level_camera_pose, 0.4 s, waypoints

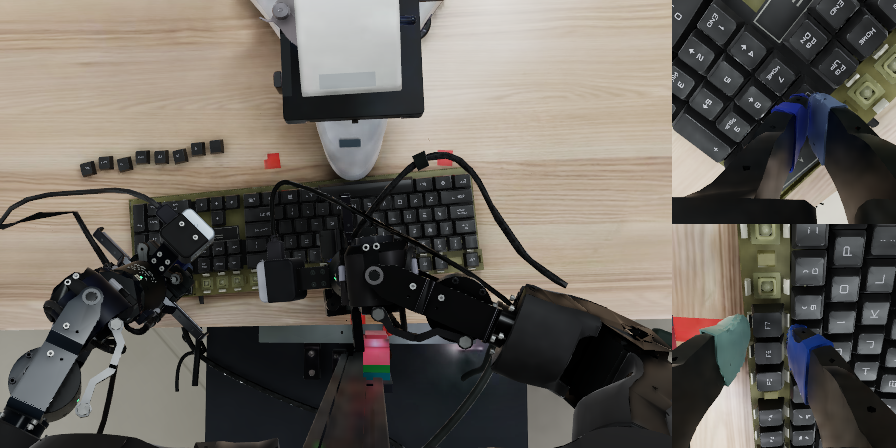R -30 801 0, -22 98 1, -9 -3 100, 21. L -218 814 4, 19 96 20, 71 1 -70, 0. Camera 853, -4 100 7, 100 4 0
R492700250478598501491497600021 L446703251519596520571501430000

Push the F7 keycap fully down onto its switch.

R492701250488599499492500600000 L445704250518596519571501429000
